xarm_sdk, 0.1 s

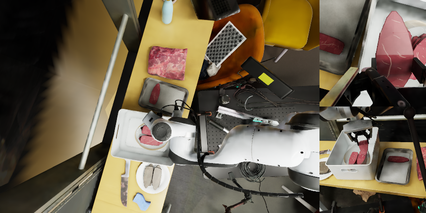R 606 -69 222, 1 1 -100, -6 100 1, 56. Camera 603 -141 1175, 0 -3 -100, -100 2 0
arm.set_servo_cartesian([606.4, -68.5, 222.0, 179.5, 0.9, -176.6])
arm.set_gripper_position(536)

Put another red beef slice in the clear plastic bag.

arm.set_servo_cartesian([647.7, -6.7, 187.0, 178.0, -0.2, -187.9])
arm.set_gripper_position(339)
